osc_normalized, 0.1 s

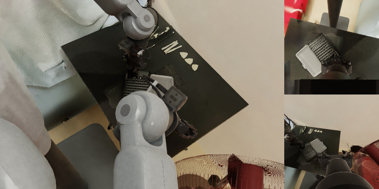R 407 -205 175, 53 10 -84, 18 -98 -1, 89. L 428 98 19, -12 1 -99, -24 97 4, 7. Camera 123 -398 850, 30 42 -86, 82 -57 1

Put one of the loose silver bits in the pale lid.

[0.000, 0.000, 0.000, 0.000, 0.000, 0.000, -1.00, 0.000, 0.000, -0.008, 0.000, 0.000, 0.000, 0.83]
